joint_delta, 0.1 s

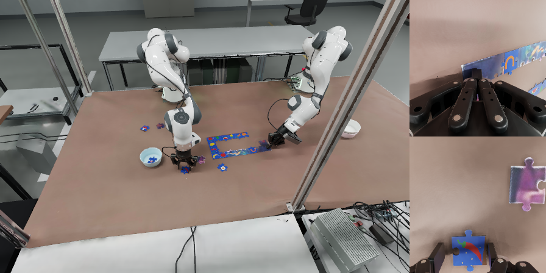R joints -19 50 25 -91 -27 135 -147, 690 -493 12, 0 -1 -100, 25 97 -1, 58. L joints -20 56 -22 -87 -29 157 -6, 587 7 16, 1 -57 -82, 1 -82 57, 0. Camera 1492 -486 987, -73 9 -68, 12 99 0

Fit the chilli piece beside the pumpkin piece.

R501506501506501503499499 L498507502506501499498499
